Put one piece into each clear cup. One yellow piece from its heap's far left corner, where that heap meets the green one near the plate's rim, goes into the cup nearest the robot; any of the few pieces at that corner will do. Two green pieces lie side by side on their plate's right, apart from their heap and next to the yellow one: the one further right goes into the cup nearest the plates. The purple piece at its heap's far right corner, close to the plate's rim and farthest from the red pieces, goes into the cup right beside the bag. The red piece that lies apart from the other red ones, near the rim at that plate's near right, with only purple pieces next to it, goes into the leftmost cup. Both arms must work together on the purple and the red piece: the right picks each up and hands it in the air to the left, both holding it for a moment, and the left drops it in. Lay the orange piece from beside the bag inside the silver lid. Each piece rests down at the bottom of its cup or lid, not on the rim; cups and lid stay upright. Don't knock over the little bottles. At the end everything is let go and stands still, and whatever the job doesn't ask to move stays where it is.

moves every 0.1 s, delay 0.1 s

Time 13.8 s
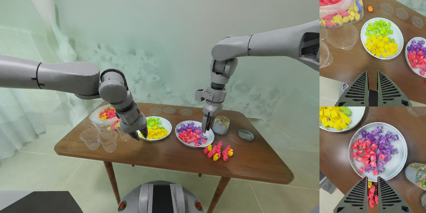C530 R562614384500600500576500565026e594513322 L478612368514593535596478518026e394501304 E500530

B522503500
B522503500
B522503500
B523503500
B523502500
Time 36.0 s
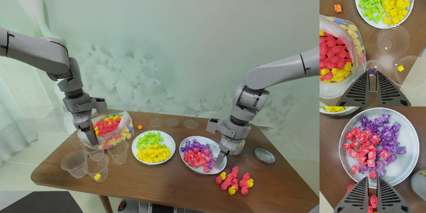C530 R570631345497600503566500575024e620504299 L426615359505600503539501408019e399481293 E500530

R500504500 L502507498
R501504500 L502507499
R501504500 L502507499
R500503500 L502507499
R500503500 L501507499
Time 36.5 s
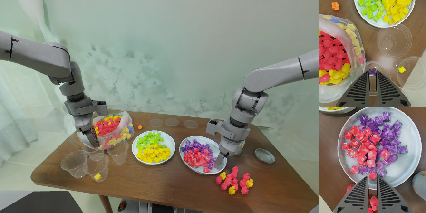C530 R570632345497600503566500575024e620504299 L426618359505600503539501408019e400482294 E500530

R500504501 L501507499
R501504501 L501507499
R501503500 L502507499
R500503500 L502507499
R500504500 L502507499
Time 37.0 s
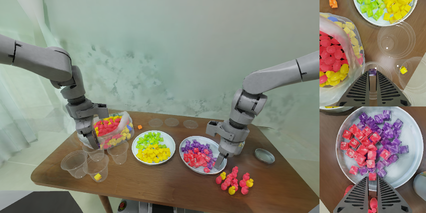C530 R570634345497600503566500575024e620505300 L426621359505600503539501408019e400484296 E500530

R500504500 L501506499
L501506499
L501507500
L501507500
R501499501500501500488 L502504499499500499514
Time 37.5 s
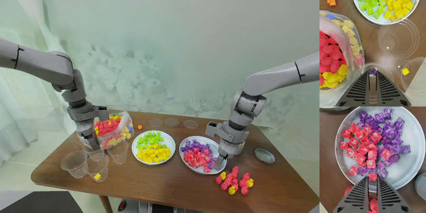C530 R570635345497600503566500575024e620506300 L426624359505600503539501408019e400485297 E500530

R501499500500501500488 L502501499499500499509
R500500499500501500493 L502500499500500500505
R499500499500500500495
R499500499500500500495 L501500498
R499500499500500500495
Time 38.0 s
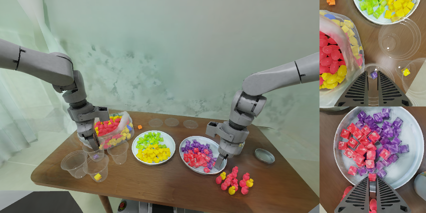C530 R570635346498600503566499575018e620506300 L427625359505600503539501408028e400486297 E500530

R499500499500500500505
hold
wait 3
R500493500 L499494500
R500487500 L498487499
R494477504503496503500 L496473499501501498500
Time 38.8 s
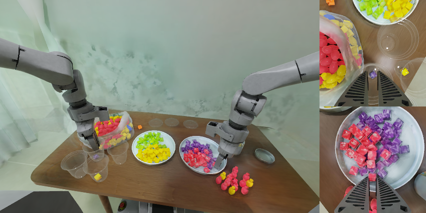C530 R570633345498600503566499575018e621505298 L427623358505600502539500408028e398485294 E500530

R487469507506493505500 L494462501503502497500
R474464514511488509500 L513458508509507491508
R464462518514483512500 L532459512514511485508
R452470522515482514500 L552470513515513482506e470520460
R447478525516482515500 L563480515515513483500
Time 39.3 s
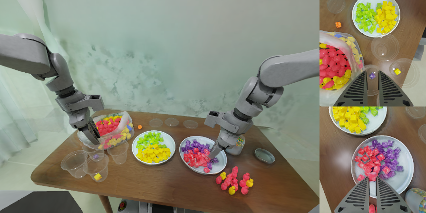C530 R558620351482597516550495586018e626505289 L433608359520597511529505405034e391483282 E500530

R444485524516481515500e509522485 L566490511514512484500
R442487523515481515500 L565493509513512484500
R441489522515481514500 L565493509513512484500
R441490523515480514500 L565494509513512484500
R443490523515481514500 L564495507513513484500
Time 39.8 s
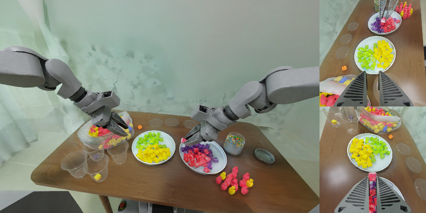C530 R530612363451582530522478595018e629512285 L466601366550583527513524404034e385493277 E500530

R446492521514481513500 L562496505512513485500
R455495517512484511500 L552501504510511487500e511504529
R462498514510487509500 L543506503508509490500
R474499510507491506500 L528509502505507493500
R483500506504494504500 L517512501503505496500
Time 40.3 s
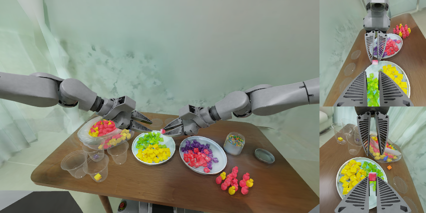C530 R506608372428563529502460592018e625518294 L492598370572563531504540408034e388497287 E500530

R492499504502497502500 L506510500502502499500
R497499503 L502505499
R500499503
R500499503e501505499
R500498503
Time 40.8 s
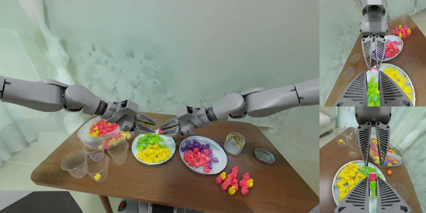C530 R503607373425560527500458591018e624520296 L495601371574560530503542409034e390499291 E500530

R502501501
hold
hold
hold
hold
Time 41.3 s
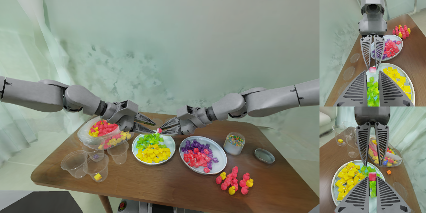C530 R503607374425560528500458591018e624521296 L495601371574560530502542409034e390499291 E500530

hold
hold
L502502501
L504504501
L504504501
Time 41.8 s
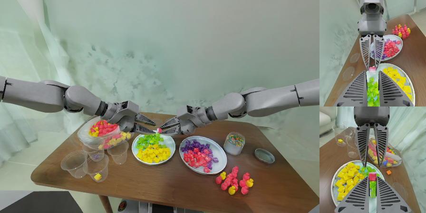C530 R503607374425560528499458591018e624521296 L496602371574560530502542409034e390499291 E500530

L504504502
L505504503
L505504502
L505504502
L505503503
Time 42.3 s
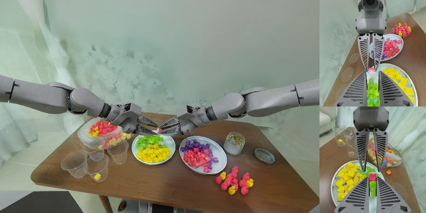C530 R503607374425560528499458591018e624521296 L498604371574561530501543410034e392499294 E500530

L504503502
L503501501499500499479
L501500501499500499479
L500499501499500499489
hold
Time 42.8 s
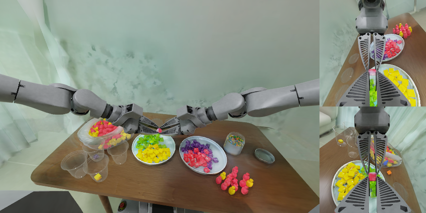C530 R503607373425560527499458591018e624521296 L499605372574560530502543410018e393499296 E500530

hold
hold
L500500500500499500506
hold
hold
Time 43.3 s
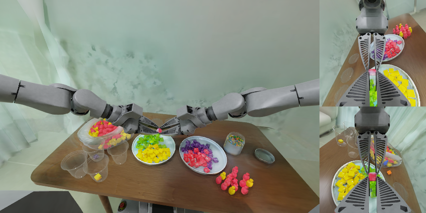C530 R503607373425560527499458591018e624521296 L499605372574560530502542409018e393500296 E500530

hold
hold
R500500500500500500514
R500500500500500500512
R500500500500500500508
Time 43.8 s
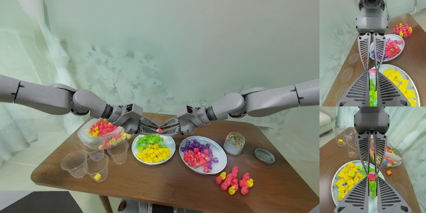C530 R503607373425560528499458591025e624521296 L499605372574560530502542409018e393500296 E500530

hold
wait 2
R502498501499501500500 L494495499
R504496501499503500500 L489491497
R494499511496509500500 L475491492497497503500
R484503519493514500500 L463493487494493507500
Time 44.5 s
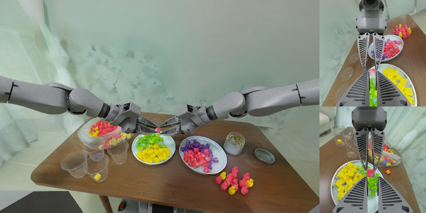C530 R503606375426560530503459591029e623520297 L496604370574561529503540409018e390499291 E500530

R473509525490519499500 L450492485492488510500
R469514528488522499500 L442492483490486512500
R466517528488523498500 L438491484489484513500
R466518530487523498500 L437490485490484513500
R464518530487523498500e444518539 L437490485490484513500
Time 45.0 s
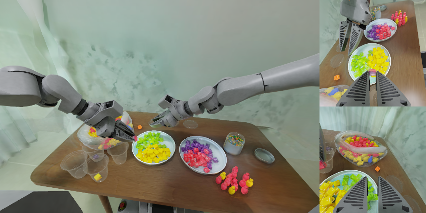C530 R490608392441567545540476588029e608520313 L469606357553580527517522404018e381500270 E500530

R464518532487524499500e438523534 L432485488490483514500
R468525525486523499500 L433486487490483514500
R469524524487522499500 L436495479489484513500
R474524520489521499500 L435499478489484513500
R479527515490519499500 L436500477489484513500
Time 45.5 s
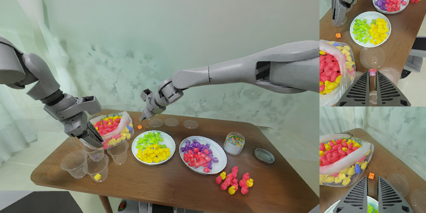C530 R474616410464578551577494564029e576529327 L434604345522596516542505409018e381497262 E500530

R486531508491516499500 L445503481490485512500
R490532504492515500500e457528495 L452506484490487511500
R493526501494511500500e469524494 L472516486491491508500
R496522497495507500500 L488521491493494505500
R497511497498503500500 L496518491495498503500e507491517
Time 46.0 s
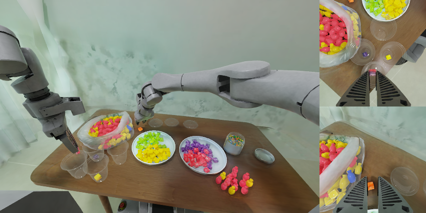C530 R471628414476584549590499545029e557538326 L416607340505600507558502419018e382492266 E500530

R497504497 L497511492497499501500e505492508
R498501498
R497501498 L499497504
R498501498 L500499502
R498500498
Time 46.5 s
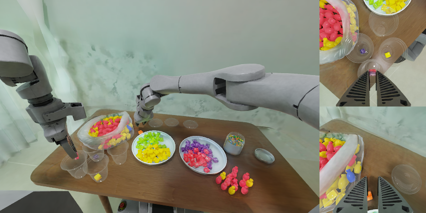C530 R471629414477584548590499544029e555539326 L415609338504600504559500419018e384490269 E500530

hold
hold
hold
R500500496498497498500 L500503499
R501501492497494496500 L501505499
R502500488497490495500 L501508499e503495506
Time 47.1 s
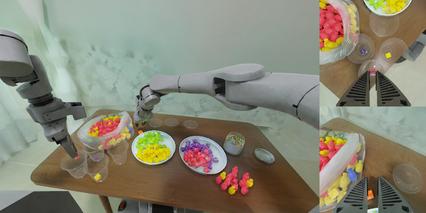C530 R470629412477585546589499546029e554539326 L415610339504600504559501419018e384490269 E500530

R504501486496488493500 L501510499e504493506
R505500486496488492500 L499510502
R504500486496488492500 L500512502
R505504488497490494500 L501516498
R506507492498493495500 L501517498
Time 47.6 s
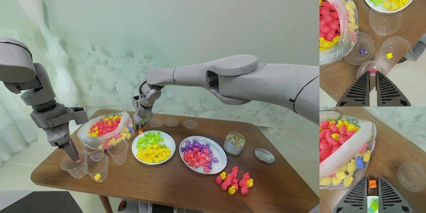C530 R471630404477591535577495564029e549534326 L416616338504600504559501419018e385489272 E500530

R505510496499496497500 L501515498e503499509
R504510499 L501514498e504497509
R504510500 L499511502
R503509501 L499512501
R503506501 L500512499
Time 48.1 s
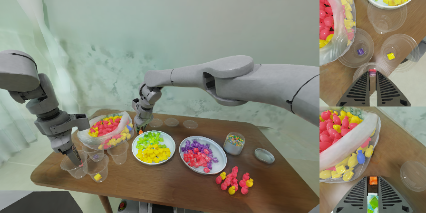C530 R471634403478592533575494566029e547535325 L416622338504600504559501419018e385490274 E500530

R503504501 L500510499
R503503501 L500508499
R503502501 L500506500
R503502501500500499482 L500503500500500500514e502498505
R503502501501500499482 L501502500500500500510e502498504
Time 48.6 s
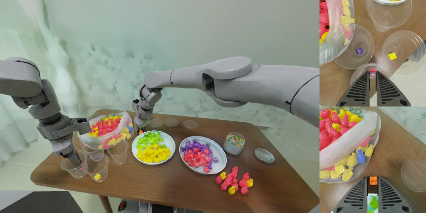C530 R472635403478592533575494566024e547535325 L416626338505600504559500419019e385491276 E500530

R502501500500500500491 L500500501500500501506
R502501499500500500494 L500499502
R502501500500500500494 L498500499
R502501500500500499494 L498500499
R501501499500500499504
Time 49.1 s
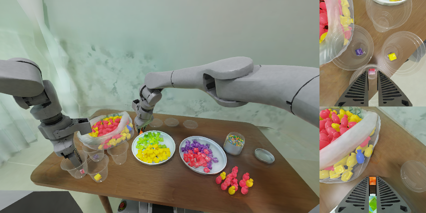C530 R470639407478592534575493566018e546539328 L415631341504600504559500419027e384495280 E500530

R501501499
hold
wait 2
R501494499 L499496500
R501486499499501500500 L499492499
R503469499499503500500 L497483499
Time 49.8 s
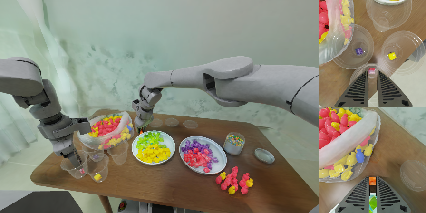C530 R471638406479592533575493566018e547538329 L414630341504600503559500419027e384494279 E500530

R503455501499505501500 L497477499
R525458496499506501500 L497466502501501499500
R547465492499507500500 L498459503
R562470491499507500500e568491503 L514463512503502498500
R563471492500507501500e566493496 L529472517503503498500
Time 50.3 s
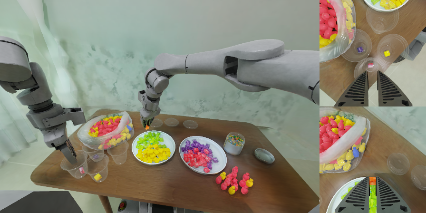C530 R484622402483593532580494559018e561530331 L414616341506600503558499419027e385489275 E500530

R567481487498508500500 L541489513500502497500
R567481488498508500500 L542503510499502498500
R567481490499508501500 L542510509498502498500
R569484488499508500500 L543510510498502498500e525488536
R569488487499508500500 L545508513499502498500e528488536
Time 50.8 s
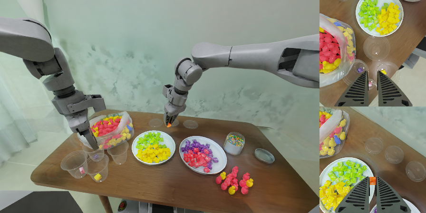C530 R519613394487594530587496548018e593526324 L437610351512599506555499417027e393483286 E500530

R568489487499508500500e549486469 L545505516500502498500
R569492486499508500500e545487466 L546505516500502498500
R566488488500508501500 L546505516499503498500
R567490487500508500500 L546505516500503497500
R568493486499507500500 L546505516500502497500
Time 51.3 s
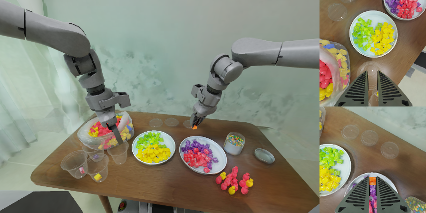C530 R549611387491595529592496538018e613523311 L458610359515599507552498415027e405480300 E500530

R569493486499507500500 L547505516500502497500
R569494485498508500500 L548504517500502498500
R568494484498508500500 L548504516500502498500
R568494485499508500500 L548504517500502497500e529511523
R568494485499508500500 L548504517500502497500e527514521
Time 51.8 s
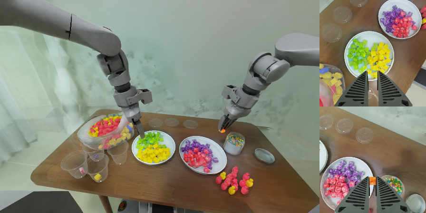C530 R583609379496596526596497527018e625524294 L481610369521598508549496413027e420481312 E500530

R568492486499508500500e512500471 L545507514500502498500
R568492486499507500500e509500474 L544509513500502498500
R567489488500507500500 L546509514500502497500
R566493486500508501500 L542516513500502496500
R564491490501508501500 L537523510500502496500
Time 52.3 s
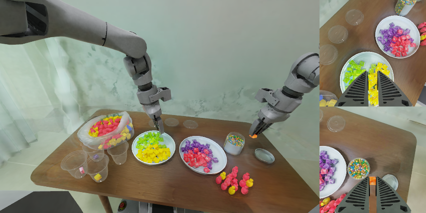C530 R617611369500598521599497516018e630525281 L503613378525596508547495412027e434487321 E500530

R550497502503508500500 L522532506500502497500
R538515504503509500500 L512536502500502498500e501530512
R520537500500507500500 L504535499500502498500e495528510
R507545499499506500500e500503500 L500532497
R500534501499504500500e500497502 L499522498
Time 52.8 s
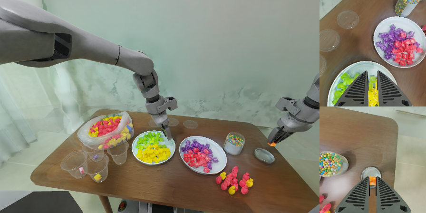C530 R636624364503598519600497502018e631525276 L511628381530595508543494410027e438498326 E500530

R502515508 L501515499
R501504509 L500508501
R501502503 L500504501
R500499503 L500502501
R500499502
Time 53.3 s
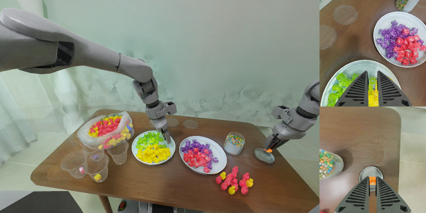C530 R637628366503598520600496501018e631525277 L512632380530595508543493410027e438501327 E500530

R500499502
R500499502
R500499502
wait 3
R500502501 L500502500
R499505501 L501505500
R499507499 L501506500500499499500
R499508498 L501506500
